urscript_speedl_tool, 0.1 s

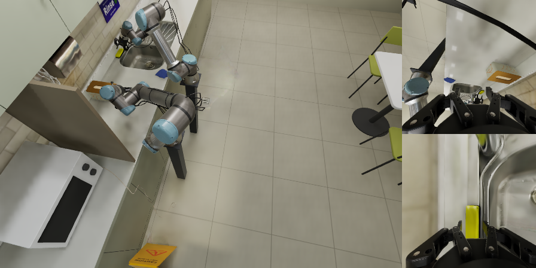R -773 1245 1619, -52 85 11, 84 53 -16, 58. L -524 1015 907, -9 71 70, -99 0 -13, 71. Camera 1293, 0 87 49, 100 0 0

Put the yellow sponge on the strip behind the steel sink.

speedl(in_tool([0.000, -0.002, -0.060, 0.00, 0.00, 0.00]), a=5) # right
rq_move(86) # right
speedl(in_tool([0.000, 0.000, 0.000, 0.00, 0.00, 0.00]), a=5) # left
rq_move(50) # left
